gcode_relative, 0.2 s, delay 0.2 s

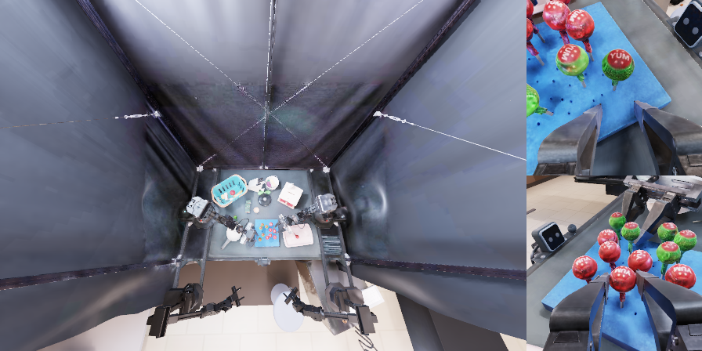R -125 -76 71, -46 86 -20, 88 47 -4, 23. L -171 59 32, -32 -75 -58, -92 39 -1, 31. Camera -252 44 1246, 44 -3 -90, 0 -100 3

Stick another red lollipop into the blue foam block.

T1 G91 G1 X-0.5 Y-0.1 Z-0.3 A-0.2 B-0.1 C0.0 S38.4
T2 G91 G1 X0.0 Y0.0 Z0.0 A0.0 B0.0 C0.0 S30.8
